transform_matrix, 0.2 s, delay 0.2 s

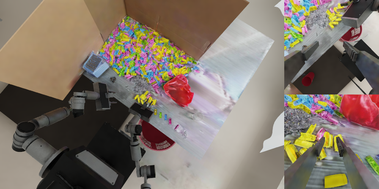R 536 -14 30, 77 -3 -63, 10 -98 17, 29. L 405 189 179, 29 -29 -91, -71 -71 0, 60. Camera 391 -46 1232, 13 9 -99, 57 -82 0
right matrix: 0.625 0.101 0.774 0.536 0.196 -0.980 -0.030 -0.014 0.756 0.171 -0.632 0.030; gripper: 0.029
left matrix: 0.645 -0.708 0.289 0.405 -0.646 -0.706 -0.290 0.189 0.409 0.001 -0.912 0.179; gripper: 0.060

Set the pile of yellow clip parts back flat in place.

right matrix: 0.646 0.124 0.753 0.525 0.195 -0.981 -0.005 -0.026 0.738 0.150 -0.658 0.059; gripper: 0.068
left matrix: 0.645 -0.707 0.289 0.405 -0.645 -0.707 -0.291 0.189 0.410 0.001 -0.912 0.180
